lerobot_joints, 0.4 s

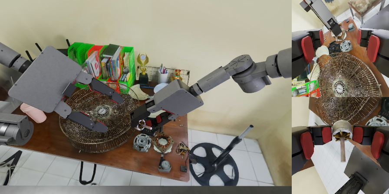R joints 26 94 -62 -76 -144 36 -29, 503 36 250, 0 71 -71, 24 -69 -68, 34. L joints -145 -84 101 -108 -78 122 58, 478 138 360, 0 -69 -73, -76 47 -45, 106. Torso joints 577. Base. Camera 133 -3 784, 72 1 -70, 0 -100 0
{"right_j1.pos": 26.5, "right_j2.pos": 93.8, "right_j3.pos": -62.0, "right_j4.pos": -76.1, "right_j5.pos": -143.9, "right_j6.pos": 35.8, "right_j7.pos": -29.0, "right_grip.pos": 32, "left_j1.pos": -145.3, "left_j2.pos": -83.6, "left_j3.pos": 100.6, "left_j4.pos": -108.1, "left_j5.pos": -77.6, "left_j6.pos": 122.0, "left_j7.pos": 57.9, "left_grip.pos": 100, "t1.pos": 577.0, "forward.pos": 0.0, "left.pos": 0.0, "turn_left.pos": 0.0}

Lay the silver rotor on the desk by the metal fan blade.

{"right_j1.pos": 20.7, "right_j2.pos": 90.6, "right_j3.pos": -63.3, "right_j4.pos": -71.5, "right_j5.pos": -143.3, "right_j6.pos": 37.2, "right_j7.pos": -46.3, "right_grip.pos": 23, "left_j1.pos": -145.3, "left_j2.pos": -83.6, "left_j3.pos": 100.6, "left_j4.pos": -108.1, "left_j5.pos": -77.6, "left_j6.pos": 122.0, "left_j7.pos": 57.9, "left_grip.pos": 100, "t1.pos": 577.0, "forward.pos": 0.0, "left.pos": 0.0, "turn_left.pos": 0.0}
